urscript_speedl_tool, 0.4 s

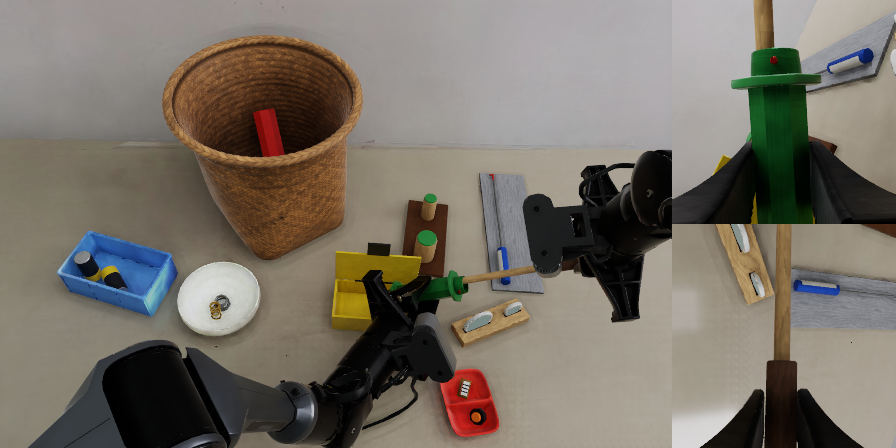R 284 533 376, 5 94 34, -5 -34 94, 15. L 119 645 400, 58 13 80, 42 79 -43, 26. Camera 723, 0 78 63, 100 0 0

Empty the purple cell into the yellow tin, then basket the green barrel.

speedl(in_tool([0.042, 0.000, 0.023, 0.00, 0.00, 0.00]), a=5) # right
rq_move(255) # right
speedl(in_tool([0.013, -0.001, 0.004, -0.01, 0.00, 0.00]), a=5) # left
rq_move(255) # left
